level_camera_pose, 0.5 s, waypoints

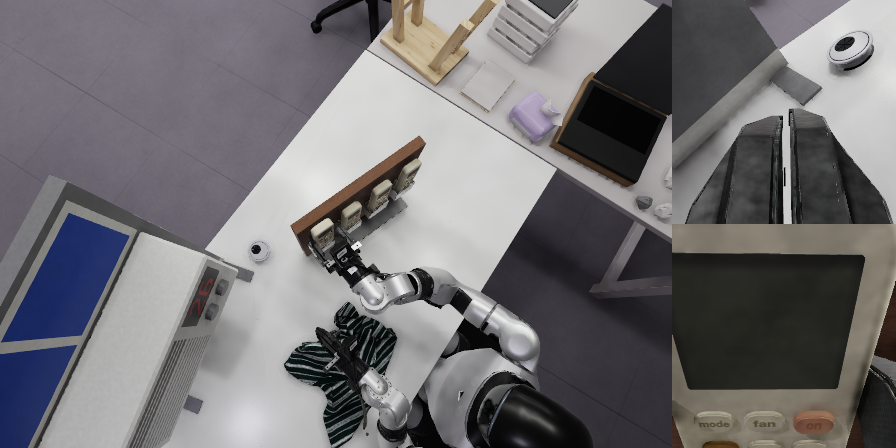R -24 786 165, -58 20 79, 80 -2 60, 46. L -33 915 -40, -71 19 68, 66 51 55, 0. Camera 1089, 0 97 23, 100 0 0
R494696291442520579580498560046 L492729240429519568566551555000

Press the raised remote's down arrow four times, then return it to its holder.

R486700278434541563565489575001 L493728243428520566564554554000
